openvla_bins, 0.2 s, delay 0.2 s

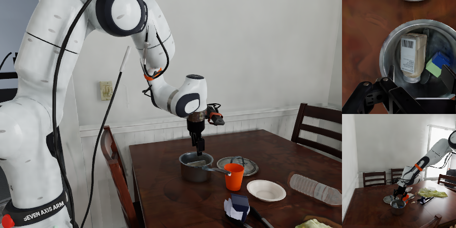R 117 160 992, 10 86 49, 21 47 -86, 69. Camera 527, -3 -97 -24

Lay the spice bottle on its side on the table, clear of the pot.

128 129 128 128 128 128 200
